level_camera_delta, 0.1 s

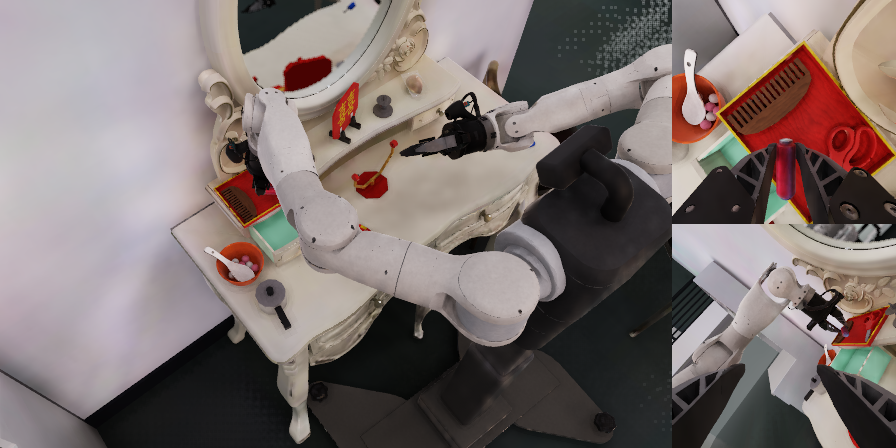R 164 946 759, -93 -9 -35, -28 80 53, 74. L -176 1089 768, -18 98 1, 3 -1 100, 18. Camera 1357, 0 85 52, 100 0 0

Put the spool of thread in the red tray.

R500500500500500500501 L499506499500500500482
